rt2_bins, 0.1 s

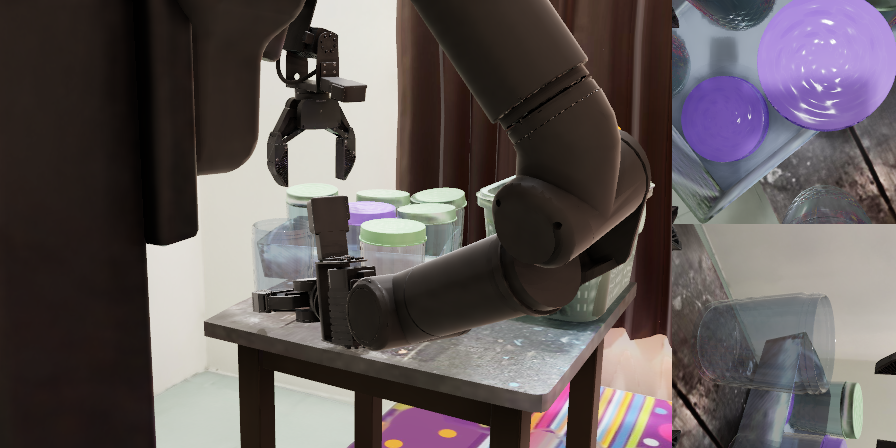R 321 77 37, 62 74 -26, 77 -64 0, 108. L 533 201 133, 0 1 -100, -91 41 0, 108. Camera -621 -570 405, 82 52 -23, 53 -85 0

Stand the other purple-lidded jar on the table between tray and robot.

0 128 128 128 128 128 128 0 128 117 131 127 129 132 1
